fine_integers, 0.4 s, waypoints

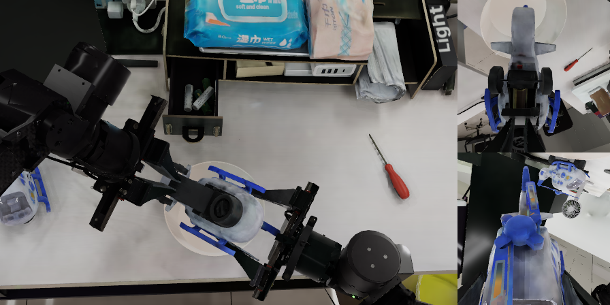R 241 -53 175, 50 86 -3, -83 47 -31, 68. L 265 29 230, -3 -60 -80, 84 -45 31, 10. Camera -5 -2 849, 45 -6 -89, -4 -100 5
24056,-5348,17470,-10205,12659,5636,6811,26518,2921,23015,22477,12002,-4404,1005

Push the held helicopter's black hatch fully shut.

24133,-5389,17384,-10192,12673,5626,2866,27250,2072,20550,22611,11949,-3994,976
